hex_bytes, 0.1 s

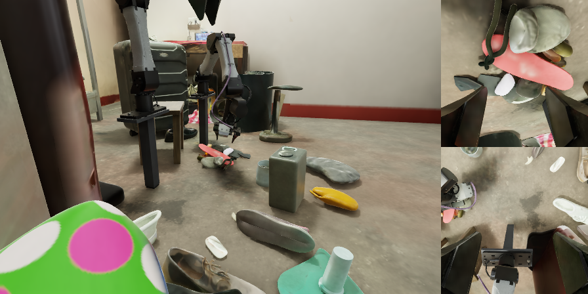R -36 -119 758, 45 88 -14, -31 1 -95, 87. L 23 347 1072, -17 99 1, -98 -17 7, 69. Camera 490, 0 34 94, 100 0 0

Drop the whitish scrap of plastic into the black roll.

80080080080080080000080280781C800800800370
